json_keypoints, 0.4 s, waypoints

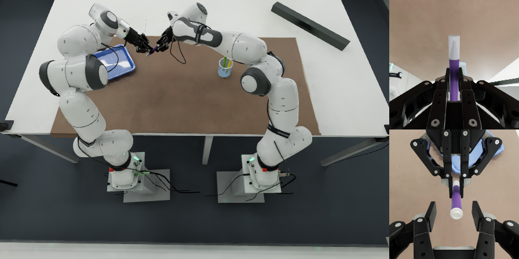R 587 208 236, 3 72 -70, 100 -7 -3, 55. L 593 252 201, -6 -70 -71, 100 -7 -1, 15. Camera -318 -5 1105, 41 0 -91, 0 -100 0
{"right": {"points": [583.2, 122.6, 320.1, 549.4, 211.1, 237.6, 624.2, 205.7, 235.1]}, "left": {"points": [599.5, 335.8, 286.7, 610.4, 250.4, 201.3, 575.4, 253.0, 201.5]}}

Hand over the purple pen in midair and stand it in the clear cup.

{"right": {"points": [585.1, 126.2, 321.6, 553.4, 214.7, 238.1, 628.1, 208.7, 237.1]}, "left": {"points": [600.0, 335.3, 285.9, 602.2, 250.1, 200.9, 582.2, 251.8, 201.0]}}
